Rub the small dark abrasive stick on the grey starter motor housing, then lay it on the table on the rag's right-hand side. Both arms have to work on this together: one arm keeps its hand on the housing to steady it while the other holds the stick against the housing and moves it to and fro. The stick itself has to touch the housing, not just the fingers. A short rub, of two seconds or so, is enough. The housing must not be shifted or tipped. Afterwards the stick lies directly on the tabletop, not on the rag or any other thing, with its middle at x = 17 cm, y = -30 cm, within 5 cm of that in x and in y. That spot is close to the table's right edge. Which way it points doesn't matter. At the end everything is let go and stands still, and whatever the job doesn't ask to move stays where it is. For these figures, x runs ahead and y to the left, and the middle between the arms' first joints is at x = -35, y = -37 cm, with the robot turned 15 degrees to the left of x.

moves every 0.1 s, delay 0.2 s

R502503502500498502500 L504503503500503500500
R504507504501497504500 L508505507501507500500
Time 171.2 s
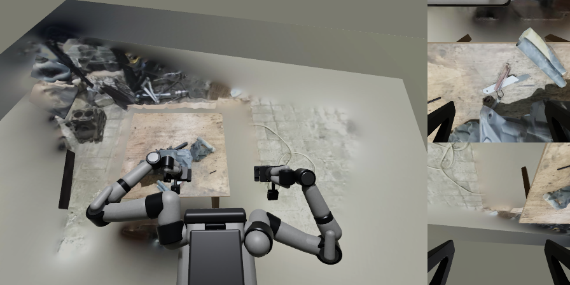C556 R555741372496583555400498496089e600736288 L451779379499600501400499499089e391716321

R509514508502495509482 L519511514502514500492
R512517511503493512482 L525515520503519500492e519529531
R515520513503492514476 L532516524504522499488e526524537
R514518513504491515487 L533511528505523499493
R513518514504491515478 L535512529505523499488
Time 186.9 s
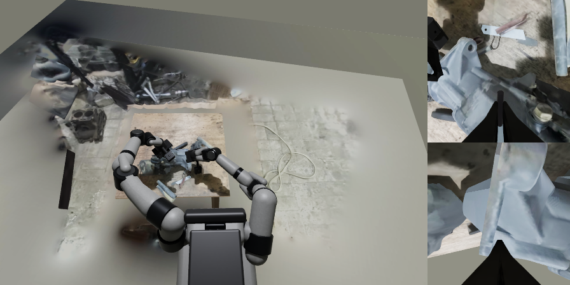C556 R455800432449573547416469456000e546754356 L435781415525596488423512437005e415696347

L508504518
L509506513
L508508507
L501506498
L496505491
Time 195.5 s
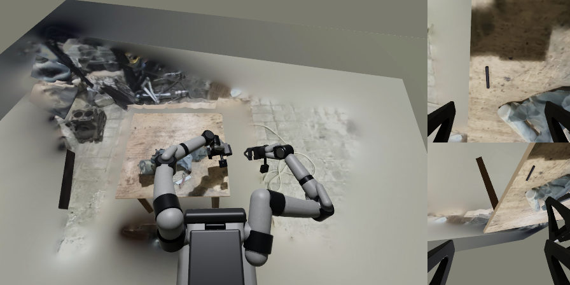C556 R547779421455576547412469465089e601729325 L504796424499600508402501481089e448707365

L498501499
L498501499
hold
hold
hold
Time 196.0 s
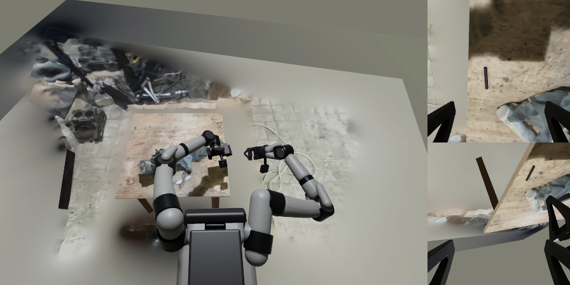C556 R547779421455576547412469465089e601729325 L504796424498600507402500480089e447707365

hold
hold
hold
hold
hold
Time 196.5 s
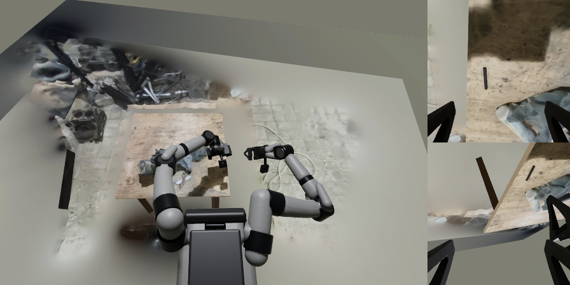C556 R547779421455576547412469465089e601729325 L504796424498600507402500480089e447707365

hold
hold
hold
hold
hold
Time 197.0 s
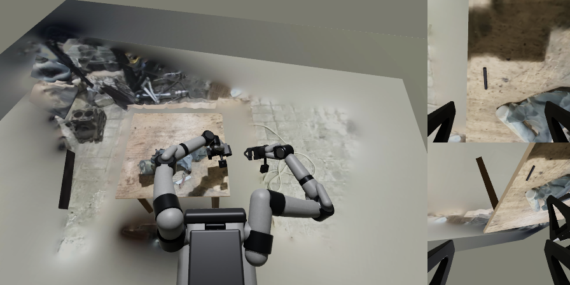C556 R547779421455576547412469465089e601729325 L504796424498600507402500480089e447707365

done
